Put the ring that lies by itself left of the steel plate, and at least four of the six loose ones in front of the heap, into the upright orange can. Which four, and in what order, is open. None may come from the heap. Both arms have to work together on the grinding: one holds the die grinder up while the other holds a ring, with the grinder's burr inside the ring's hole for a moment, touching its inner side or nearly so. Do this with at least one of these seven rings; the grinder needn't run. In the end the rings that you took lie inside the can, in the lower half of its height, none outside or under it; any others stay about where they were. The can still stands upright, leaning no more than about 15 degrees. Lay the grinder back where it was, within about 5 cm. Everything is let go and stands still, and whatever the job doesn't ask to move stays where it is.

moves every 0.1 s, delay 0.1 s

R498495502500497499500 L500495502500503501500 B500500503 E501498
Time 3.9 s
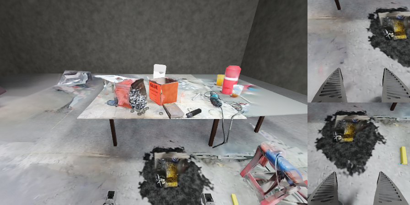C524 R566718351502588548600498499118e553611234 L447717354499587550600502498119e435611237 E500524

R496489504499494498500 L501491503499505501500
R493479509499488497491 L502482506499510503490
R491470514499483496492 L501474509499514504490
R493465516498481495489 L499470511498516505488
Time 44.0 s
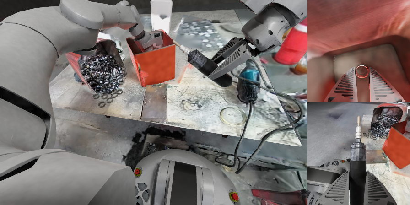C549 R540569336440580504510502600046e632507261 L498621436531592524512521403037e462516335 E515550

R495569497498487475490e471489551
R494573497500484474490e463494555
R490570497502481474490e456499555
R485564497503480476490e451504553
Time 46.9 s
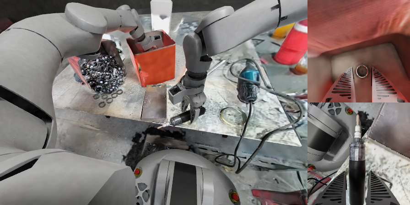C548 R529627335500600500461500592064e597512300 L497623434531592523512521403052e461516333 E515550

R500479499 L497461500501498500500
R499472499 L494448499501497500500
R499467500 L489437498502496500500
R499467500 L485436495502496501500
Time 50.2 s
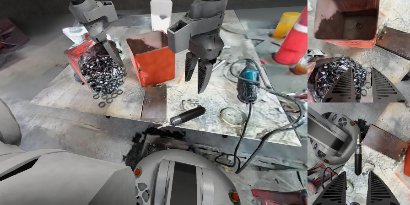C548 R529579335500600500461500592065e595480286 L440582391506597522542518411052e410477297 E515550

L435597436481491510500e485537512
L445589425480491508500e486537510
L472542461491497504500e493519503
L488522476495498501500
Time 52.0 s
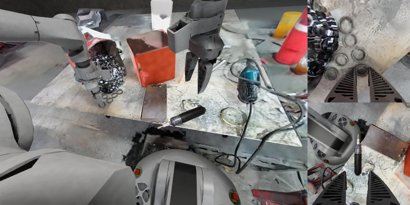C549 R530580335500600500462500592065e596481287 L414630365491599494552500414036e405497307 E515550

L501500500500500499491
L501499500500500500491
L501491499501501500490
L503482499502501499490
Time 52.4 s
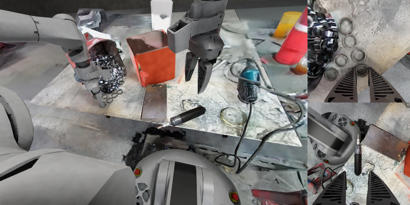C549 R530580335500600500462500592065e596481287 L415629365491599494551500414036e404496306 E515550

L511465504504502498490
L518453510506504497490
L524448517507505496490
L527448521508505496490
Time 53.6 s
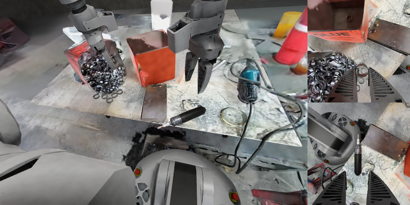C549 R530580335500600500462500592065e596481287 L445581387507598520536516408036e408479297 E515550

L534464528507506497490e518484504
L534461531508506497490
L534465528507506496490
L533467525507505496490
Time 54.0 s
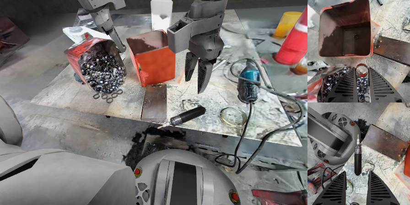C549 R530580335500600500462500592065e596481287 L459566399514594529530524408036e414474299 E515550

L526475518505504497490
L518483514504503499490
L509492507
L503497502
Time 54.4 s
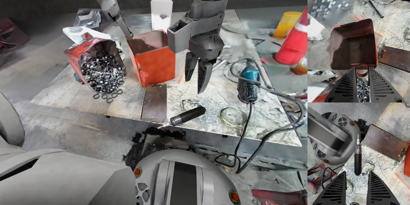C549 R530580335500600500462500592065e596481287 L468557406519592535526529408036e418471300 E515550

hold
hold
L501500504e502501502
L502505515501501501490e508503509
L504512529502502502490e516506519
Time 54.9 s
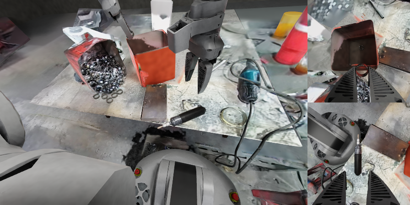C549 R530580335500600500462500592065e596481287 L469556407519592535526530408036e420472302 E515550

L506521541503503504490e524511528
L510531549503504505490e531518536
L515544551503505506490e537526541
L519556550502506506490e541534542
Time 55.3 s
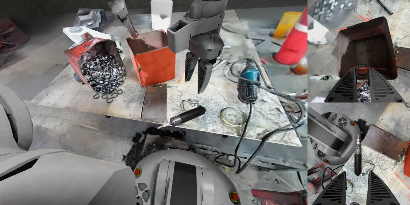C549 R530580335500600500462500592065e596481287 L472564424517591539520536409036e429477312 E515550

L524566545501507505490e543542541
L528575537500508505490e543549538
L529582526499508504490e541553532
L528585516498508503490e538554525
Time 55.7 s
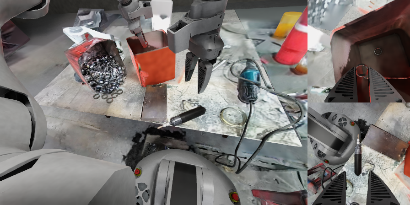C549 R530580335500600500462500592065e596481287 L482587442515590540509539408036e445492327 E515550

L525580507498507503490e533552518
L522571499498506502490e527545512
L517557495498505501490e520536507
L510535496498503501490e513523504
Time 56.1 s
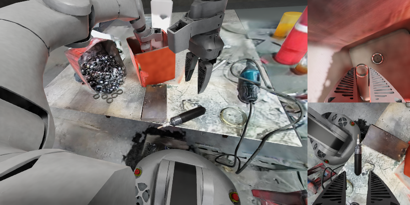C549 R530580335500600500462500592065e596481287 L491615445516592537500538407036e457510334 E515550

L504515498e506511501
L500507497
L500502499
hold
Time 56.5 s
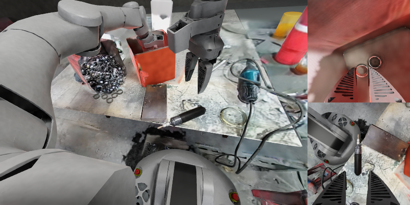C549 R530580335500600500462500592065e596481287 L493621445516592536498537407036e460515335 E515550

hold
hold
hold
L500504499
L500508500
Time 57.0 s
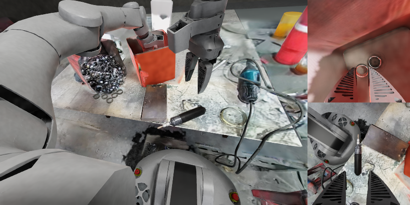C549 R530580335500600500462500592065e596481287 L493621445515592536498536407036e460516335 E515550

L500509500
L500506501
L500503501501500500518
L500502501501500499518
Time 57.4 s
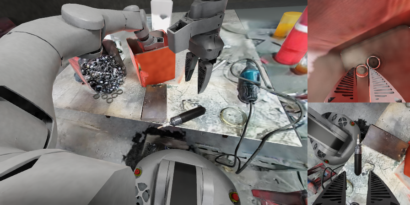C549 R530580335500600500462500592065e596481287 L493624444516592535498536407037e460517335 E515550

L499500501500500500514
L499501498
L500493498499498499500
L500484498499495498500
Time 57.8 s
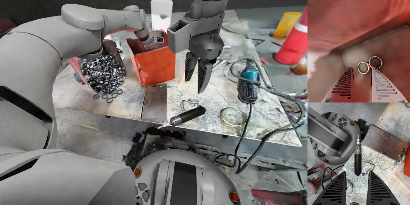C549 R530580335500600500462500592065e596481287 L493624445516592536498537407052e460516335 E515550

L497465497499491496500
L495452495499488495500
L488444490499486494500
L485443486499485494500
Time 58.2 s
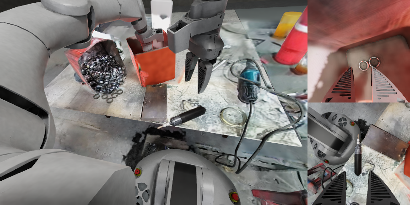C549 R530580335500600500462500592065e596481287 L492611442517592535511534407052e453508333 E515550

L481445481499484494500
L480447477499484494500
L477451473499485494500
L476453471499485493500
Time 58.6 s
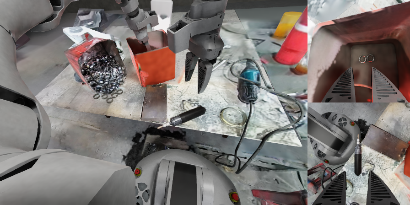C549 R530580335500600500462500592065e596481287 L486592432517592536533530410052e439495327 E515550

L475457467499484493500
L474459465498484494500
L473462462498485495500
L475463462498485494500
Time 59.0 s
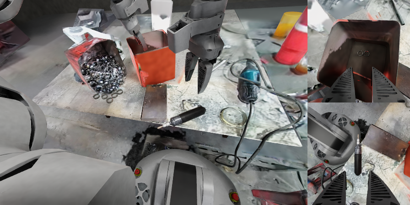C549 R530580335500600500462500592065e596481287 L479575419518591538553523419052e424488318 E515550

L476466460498484494500e477474465
L477463460499484494500
L481454460501484494500e484461453
L483449457501483493500e484466451
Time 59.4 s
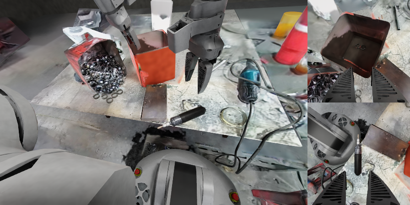C549 R530580335500600500462500592065e596481287 L471567402518592536570514430052e416480306 E515550

L490448457502484493500e488467450
L496449458502484493500e493467448
L501456470503488495500e500471456
L504463484504492497500
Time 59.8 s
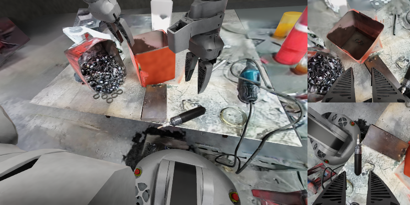C549 R530580335500600500462500592065e596481287 L468554384518591537583506445052e412470291 E515550

L503479494503496499500
L500490500
L499497502
hold
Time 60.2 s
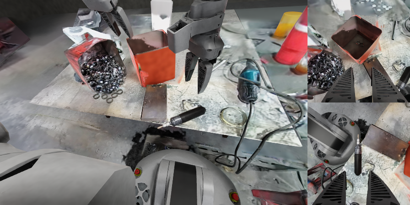C549 R530580335500600500462500592065e596481287 L469547381517590540586506449052e413465284 E515550

hold
L496508505498498499500e500503505
L486534513495495499500e499510518
L471570521490492499500e498521532
L456602520487489500500e497533543
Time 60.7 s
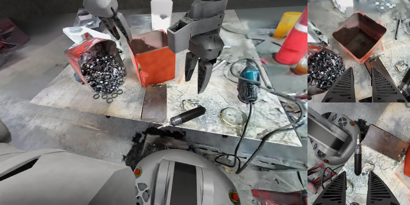C549 R530580335500600500462500592065e596481287 L465555385516591538588504453052e413468288 E515550

L444624511484487501500e496542546
L437630496484488503500e496547543
L435623482485490505500e495546535
L445600474487492504500e496540525
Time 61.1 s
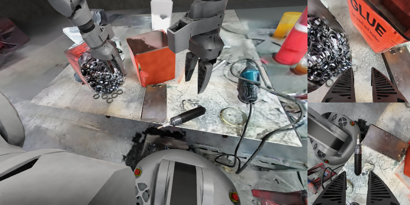C549 R530580335500600500462500592065e596481287 L442601389508597522594500467052e411482304 E515550

L463565478491495503500e497527515
L484528489496498501500e498512506
L497507497
hold
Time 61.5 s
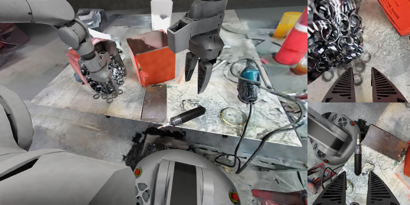C549 R530580335500600500462500592065e596481287 L430623382503599512596500472052e410492310 E515550

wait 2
L498505502
L497509503
L498511503
L499511503500499500500
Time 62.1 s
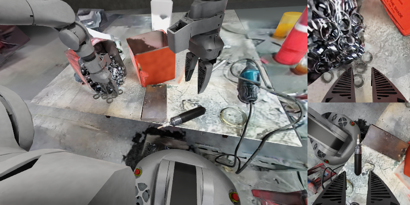C549 R530580335500600500462500592065e596481287 L429625383503599512596500473052e411493311 E515550

L500510502
L501509501
L502505500500500500473e496506500
L502501501500500500473e496504499
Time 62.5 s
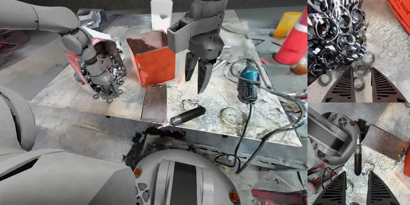C549 R530580335500600500462500592065e596481287 L429629384503599512596500474045e411494312 E515550

L498502497500500500488
L497502496499500501491
L498502497499500501491
L497502497499501501491
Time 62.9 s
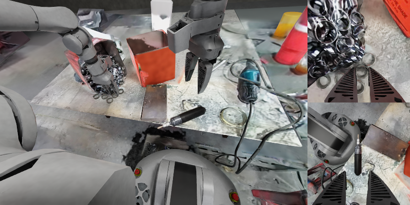C549 R530580335500600500462500592065e596481287 L430629384504599513597499474036e410495312 E515550

L499493496500502501490
L500484495500503501490
L504465497502506501490
L506452498503509501490
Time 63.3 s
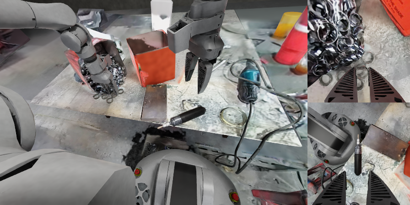C549 R530580335500600500462500592065e596481287 L430625383503599513596501471036e409493310 E515550

L510444502504512501490
L514441504505513500490
L516442508506514500490e506470483
L518443511506514501490e513466486
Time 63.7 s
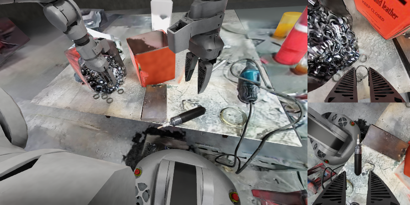C549 R530580335500600500462500592065e596481287 L433605384505598518590503456036e408486303 E515550

L523441521507515502490
L526446523506515502490
L527455522505515502490
L529459525506516502490e531474499
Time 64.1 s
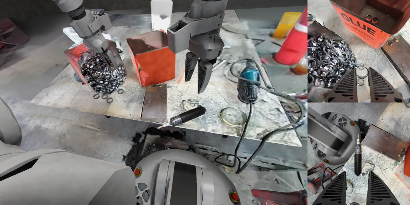C549 R530580335500600500462500592065e596481287 L442584392508597525579509439036e414475300 E515550

L535461527506517501490e533475500
L537458531508517502490
L540462528507517502490
L541466525507517501490
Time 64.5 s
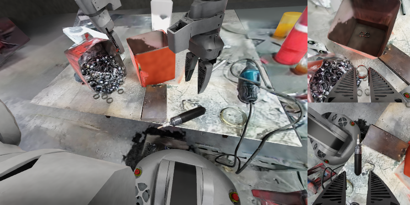C549 R530580335500600500462500592065e596481287 L456568402512594530562516424036e425467300 E515550

L541467523507517501490
L539468520506516502490
L531475514504513501490
L522482510503509501490
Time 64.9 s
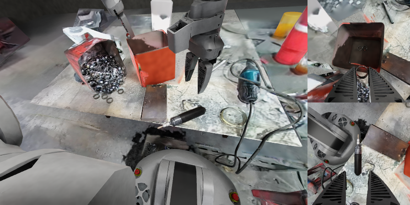C549 R530580335500600500462500592065e596481287 L470556411518592535544524413036e433464301 E515550

L511491505502504501490
L506497502
L502500500
hold
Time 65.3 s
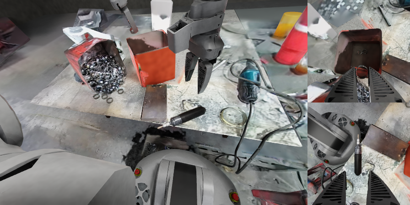C549 R530580335500600500462500592065e596481287 L474552412519591536539527412036e436463302 E515550

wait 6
L500502503e500502502
L501507512501501501490e505506509
L501517524502502504490e511512519
L504527535503504506490e518519528
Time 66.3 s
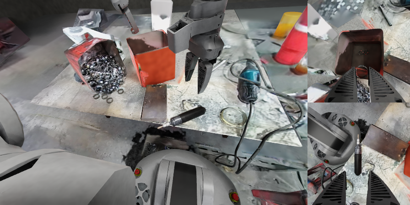C549 R530580335500600500462500592065e596481287 L475554416519591537537528412036e438465305 E515550

L506539540502504507490e523528535
L508550542502505507490e526536539
L510563540501505507490e528543540
L511572536500506508490e528550538
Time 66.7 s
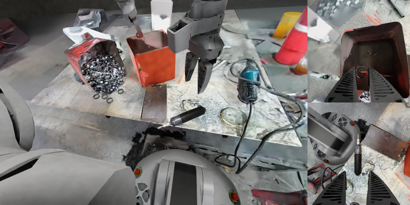C549 R530580335500600500462500592065e596481287 L478567432513591540529536411036e446476317 E515550

L510580529499506507490e528555535
L507587519497505506490e526557530
L505584512497504506490e523556524
L503580504497503505490e520553518
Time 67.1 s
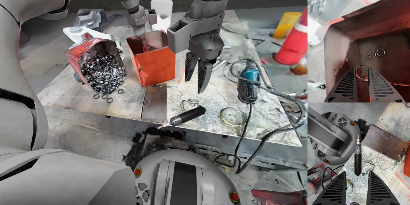C549 R530580335500600500462500592065e596481287 L482595444507591540519538410036e456495329 E515550

L500573497496503504490e515546512
L499555497497502504490e511536508
L498536494497501502490e507523504
L498519494e503509501
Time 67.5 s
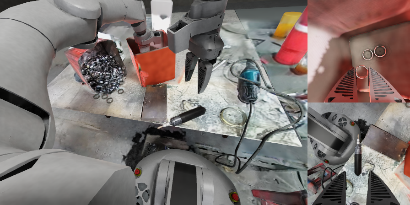C549 R530580335500600500462500592065e596481287 L483618445504593537514536408036e462511334 E515550

L499505499
hold
hold
hold
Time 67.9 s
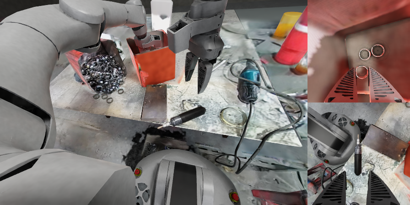C549 R530580335500600500462500592065e596481287 L482621444503593536514535407036e463513334 E515550

hold
L499506500
L499510499
L499510499
